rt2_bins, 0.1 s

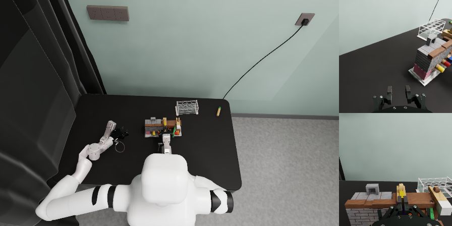R 473 6 168, 100 9 0, 9 -100 1, 3. L 455 274 141, 78 -45 -42, -50 -87 0, 28. Camera -137 -11 1309, 53 0 -85, 3 -100 3

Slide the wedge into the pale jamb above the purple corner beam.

0 130 128 128 128 128 128 243 128 128 128 128 128 128 149
